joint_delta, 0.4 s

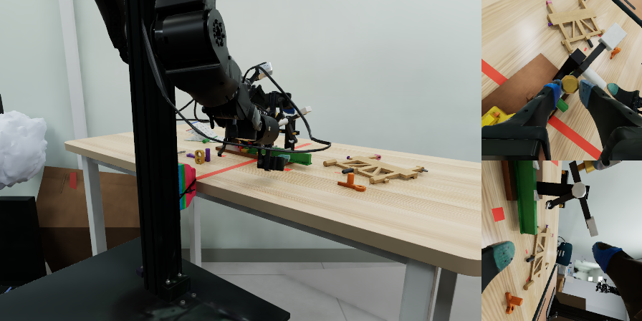R joints -24 15 -17 80 -83 -24 -12, 267 -145 95, 97 7 -23, 23 7 97, 93. L joints -37 -19 56 64 -55 -23 30, 351 -45 127, 30 -76 -58, -78 -54 31, 22. Camera -400 -547 230, 75 61 -25, 63 -77 0

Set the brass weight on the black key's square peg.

R500500500500500500500501 L498515507476509498492478
